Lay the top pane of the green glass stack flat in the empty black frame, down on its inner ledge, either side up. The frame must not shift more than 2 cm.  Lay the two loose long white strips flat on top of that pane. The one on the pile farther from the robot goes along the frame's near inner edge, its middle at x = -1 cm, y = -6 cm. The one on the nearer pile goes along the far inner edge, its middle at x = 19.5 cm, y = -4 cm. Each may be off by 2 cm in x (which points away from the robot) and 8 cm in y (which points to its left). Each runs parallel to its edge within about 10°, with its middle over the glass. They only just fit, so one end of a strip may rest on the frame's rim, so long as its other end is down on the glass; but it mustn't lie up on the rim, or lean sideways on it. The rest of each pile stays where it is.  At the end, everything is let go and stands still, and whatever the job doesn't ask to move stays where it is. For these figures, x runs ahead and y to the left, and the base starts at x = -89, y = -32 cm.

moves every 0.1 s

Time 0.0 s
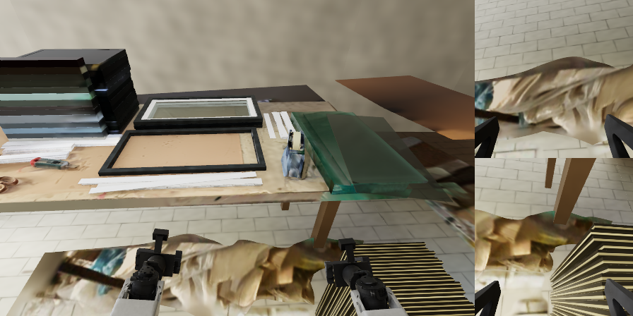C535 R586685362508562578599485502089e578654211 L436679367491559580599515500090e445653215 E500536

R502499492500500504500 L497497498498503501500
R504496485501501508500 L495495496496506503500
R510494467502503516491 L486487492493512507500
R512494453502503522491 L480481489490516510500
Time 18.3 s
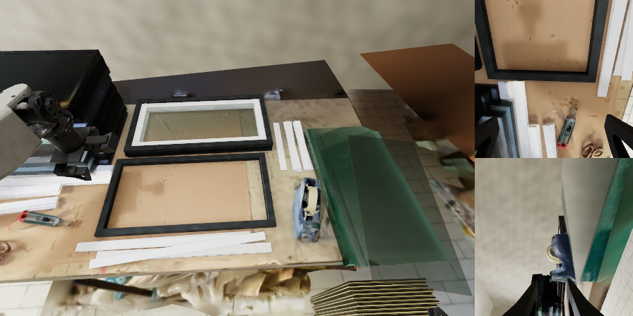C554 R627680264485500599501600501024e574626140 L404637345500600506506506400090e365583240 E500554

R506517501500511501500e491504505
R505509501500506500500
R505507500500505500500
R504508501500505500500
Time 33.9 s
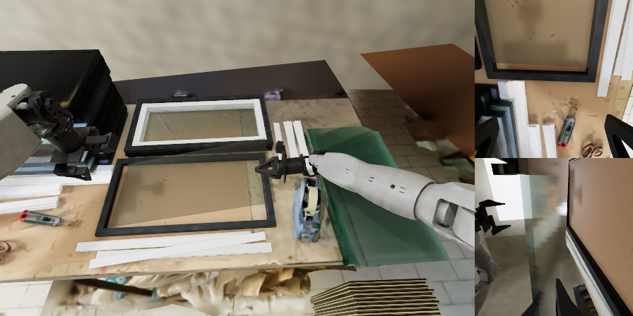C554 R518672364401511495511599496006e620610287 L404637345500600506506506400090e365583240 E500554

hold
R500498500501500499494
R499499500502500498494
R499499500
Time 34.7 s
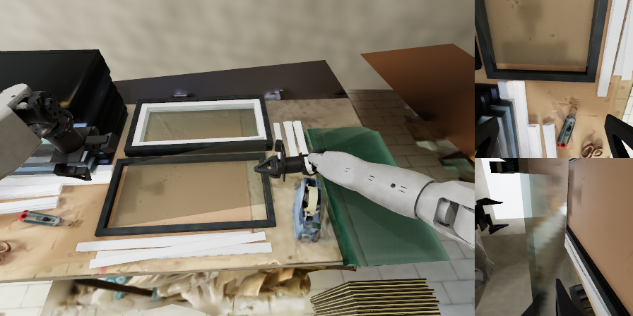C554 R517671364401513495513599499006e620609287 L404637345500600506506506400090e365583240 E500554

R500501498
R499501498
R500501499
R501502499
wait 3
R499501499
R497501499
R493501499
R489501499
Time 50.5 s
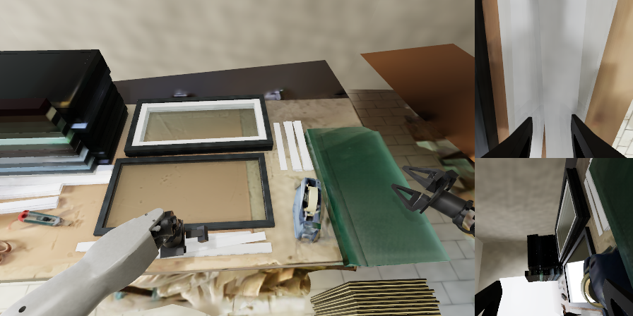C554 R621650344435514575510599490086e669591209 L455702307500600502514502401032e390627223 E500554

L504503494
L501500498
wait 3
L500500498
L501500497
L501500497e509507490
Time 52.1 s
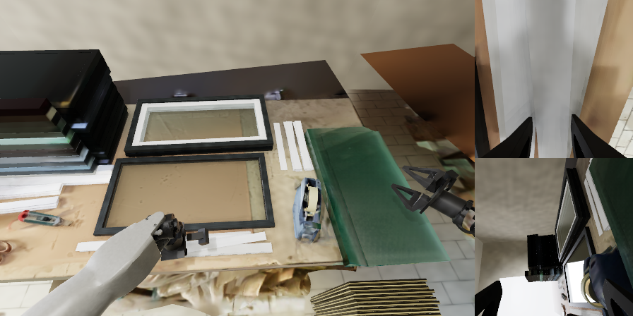C554 R621650344435514575510599490086e669591209 L456703306500600501514501401032e395631217 E500554

hold
hold
hold
L500499500
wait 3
L500497500
L500496500
L500496500
L499497500
L499497500
L498497500500499500490
L498497501500499500490
L498498502501500501495
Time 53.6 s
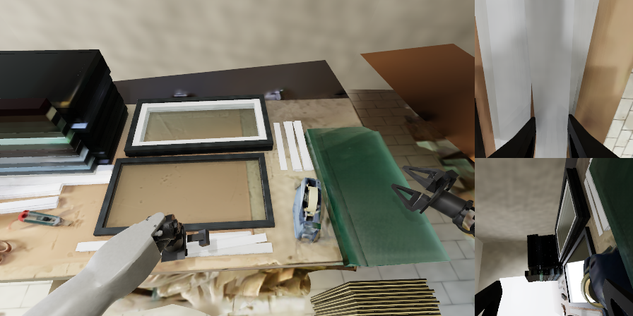C554 R621650344435514575510599490086e669591209 L456703305500600500514500401027e395632217 E500554

L498497503e505503497
L498497503e505503497
L501499501500499499506
hold
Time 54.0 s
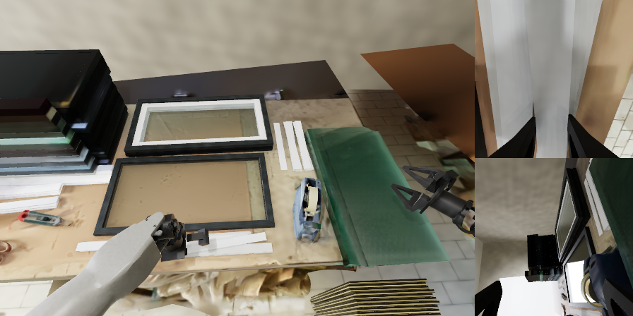C554 R621650344435514575510599490086e669591209 L456703305500600500515500401026e396632216 E500554

L499505501
L499506501
L500505500
L499503501
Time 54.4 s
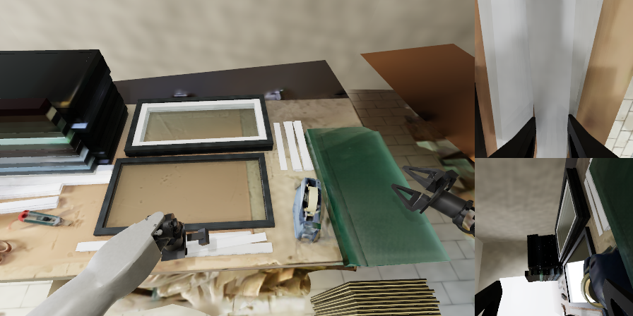C554 R620650344435514575510599490086e669591209 L456703305501600500515500401026e396633216 E500554

L499501501
L499500500
L500500500
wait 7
L500498500
L500497500
L500490500
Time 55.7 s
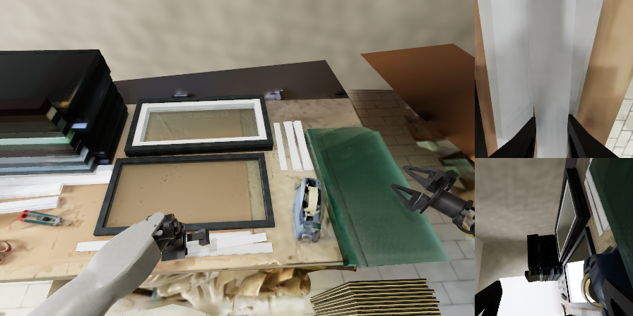C554 R621650344435514575510599490086e669591209 L456703305500600501515500401026e396633216 E500554

L500484500e503501496
L499478508499501500500e504502502
L499476516
L501480528500503500500
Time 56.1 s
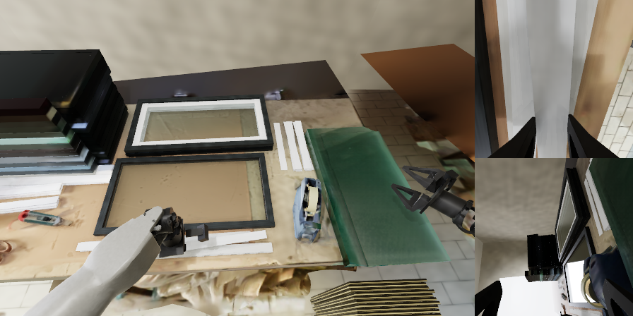C554 R621650344435514575510599490086e669591209 L456698306500600499514499401026e397633217 E500554

L497484539501504501500
L497487539501503501500
L497488539501503501500
L498489538500503501500
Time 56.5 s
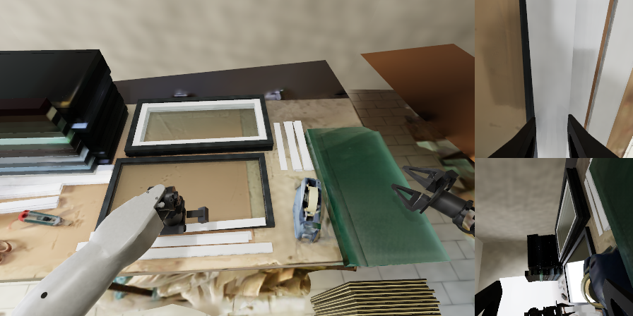C554 R620650344435514575510599490086e669591209 L455693322498600500508500400026e400634229 E500554

L499489540500503501500
L499490528
L499492527501502501500e500492526
L498495530e501490530
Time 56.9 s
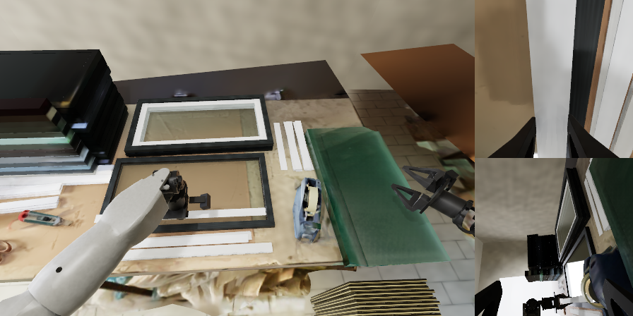C554 R620650344435514575510599490086e669591209 L456692331497600500505500400026e402634238 E500554

L496494538500502501500
L492489547
L497493544
L501497537e510492532
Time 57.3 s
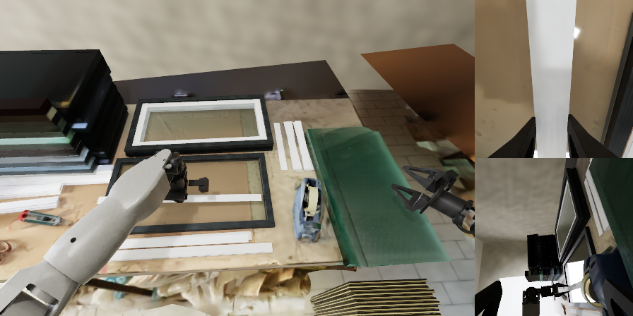C554 R620650344435514575510599490086e669591209 L454692347496600500504500400026e407632251 E500554

L502499536e509489532
L498498539
L494494542
L500494539
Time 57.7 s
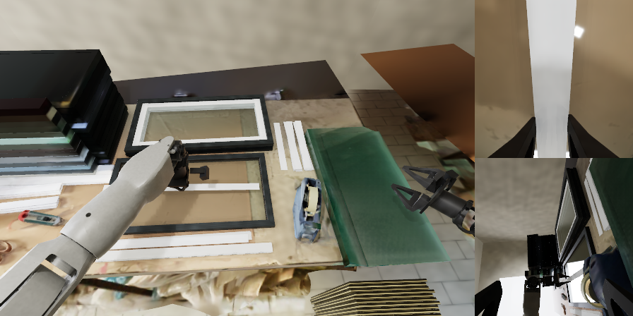C554 R620650344435514575510599490086e669591209 L452695359496600499504500400026e411630261 E500554

L501497539
L501498537e517488531
L500496533e514487528
L499494528
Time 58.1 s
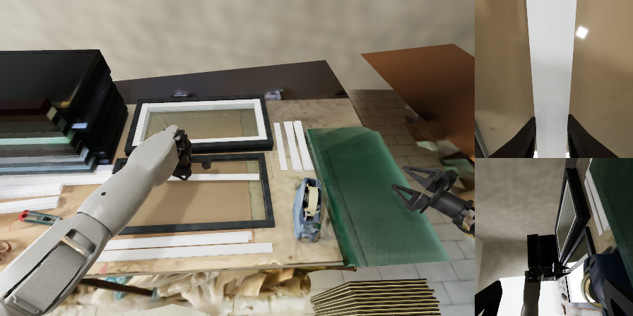C554 R620650344435514575510599490086e669591209 L452696373496600499503499400026e418627272 E500554

L499494525
L500496519
L501496515
L500496512
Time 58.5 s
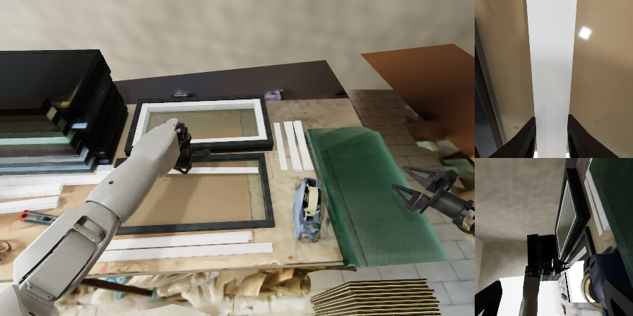C554 R620650344435514575510599490086e669591209 L452696379496600500504500400026e423625277 E500554

L500495511
L500495510
L500496510
L500496510e502491510
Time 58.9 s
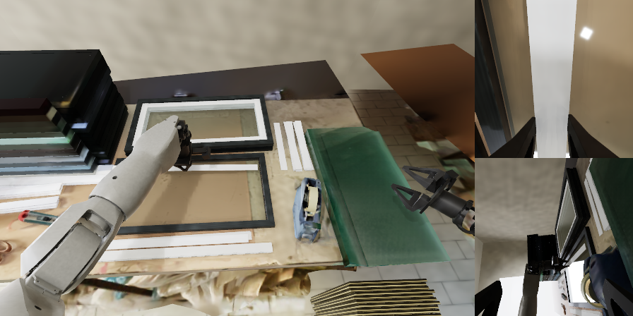C554 R620650344435514575510599490086e669591209 L452697382496600500504500400026e425624280 E500554

L500495509e502491510
L499493507
L497493505
L498494503
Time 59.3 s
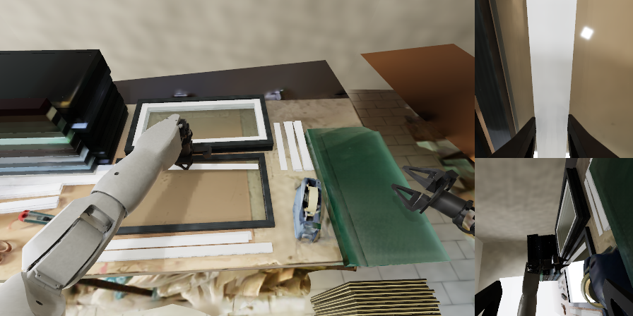C554 R620650344435514575510599490086e669591209 L452697384496600500503500400026e425623281 E500554

L498495502
L498495502
L499495502
L499496502
L499497501
L500497501
hold
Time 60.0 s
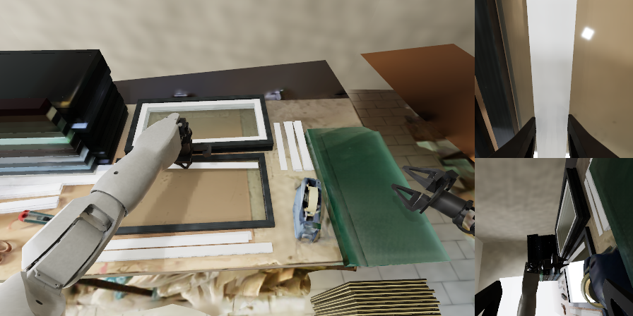C554 R620650344435514575510599490086e669591209 L452696384496600500503500400026e425623282 E500554

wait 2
L500502501
L501505502
L502508503500499500500
L506509504
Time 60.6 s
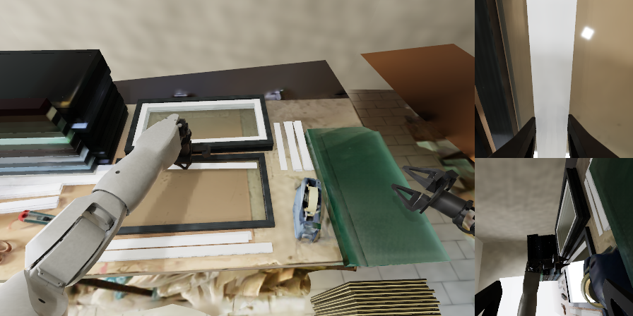C554 R620650344435514575510599490086e669591209 L451698385496600500504500400026e426623282 E500554

L506505502
L507502501
L507501501
L506500501
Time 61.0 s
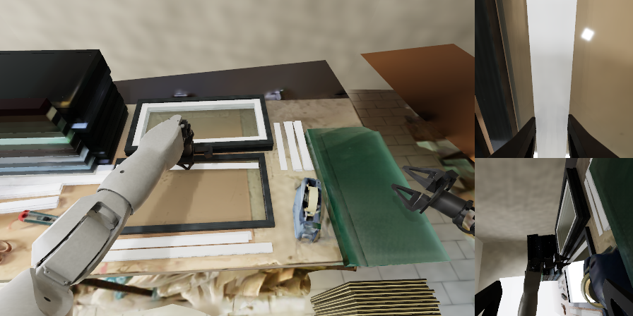C554 R620650344435514575510599490086e669591209 L454699386497600500505500400026e429623283 E500554

L506501501500499499500
L504504501
L502507500500500498500
L503506500500500496500
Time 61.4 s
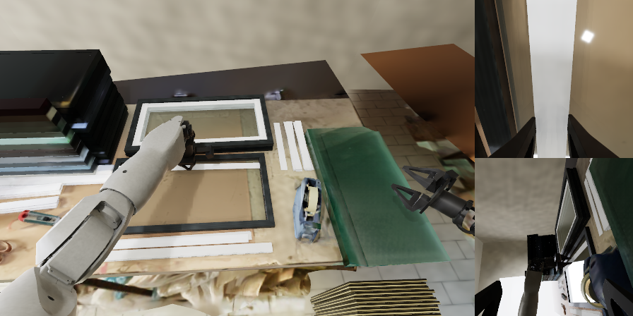C554 R620650344435514575510599490086e669591209 L455701386497600500505500400026e430623283 E500554

L502504500500500497514
L501503499
L502502498500500500508
L503502498
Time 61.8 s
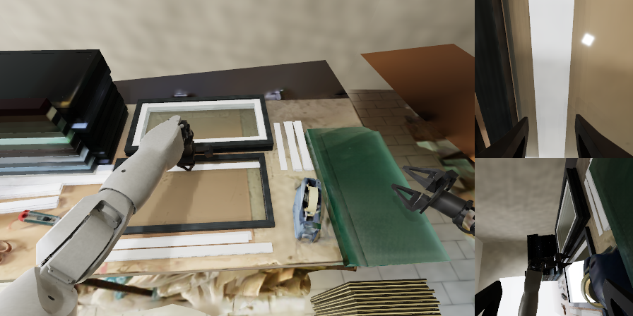C554 R620650344435514575510599490086e669591209 L454701387500600500505500400039e430623283 E500554

L502502498
L501502498
hold
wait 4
L500493500
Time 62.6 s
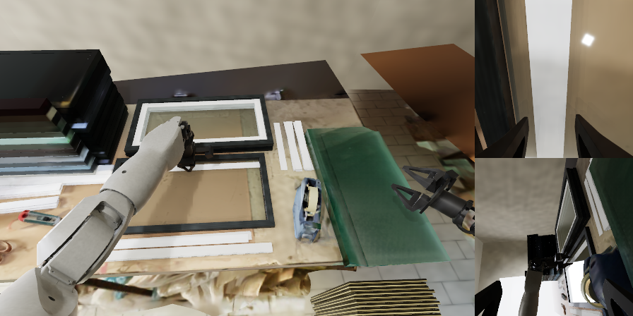C554 R620650344435514575510599490086e669591209 L455702386500600500505500400039e430624283 E500554

L500488500
L499476498
L496467495
L490470483
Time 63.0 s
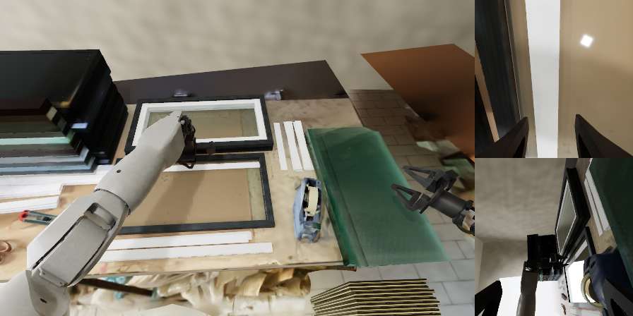C554 R620650344435514575510599490086e669591209 L457692385500600501505501400039e425623281 E500554

L487477470
L484493450
L482503438
L481507432
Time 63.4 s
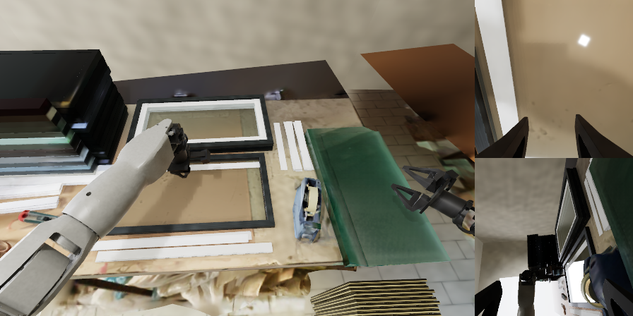C554 R620650344435514575510599490086e669591209 L453688367501600502505502400039e410625267 E500554

L481507432e451494451
L482503435499501501495e453488454
L481499438500501501495
L481500437
